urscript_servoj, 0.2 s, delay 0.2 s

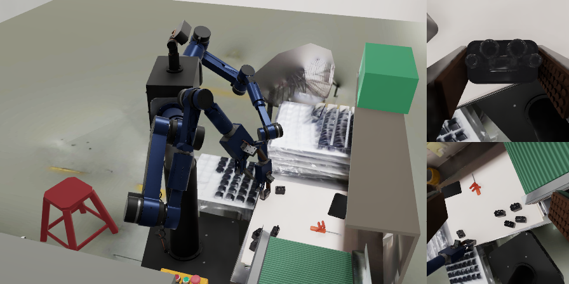R joints 75 -45 -152 -67 -121 -89, 293 -460 512, 55 8 -83, -53 -74 -42, 75. L joints 16 104 -43 103 -58 144, 373 -31 28, 12 -9 -99, -61 -80 0, 48. Torso joints 209. Base. Camera 194 -1533 1352, -4 82 -56, 100 5 0
servoj([1.3090, -0.7909, -2.6575, -1.1651, -2.1063, -1.5604]) # right
rq_move(2) # right
servoj([0.2735, 1.8099, -0.7559, 1.8014, -1.0117, 2.5107]) # left
rq_move(92) # left
set_torso([0.209])
set_base([0.000, 0.000, 0.0000])

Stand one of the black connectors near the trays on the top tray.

servoj([0.2319, 1.7730, -0.8190, 1.7816, -1.0379, 2.4838]) # left
rq_move(113) # left
set_base([0.000, 0.000, 0.0005])
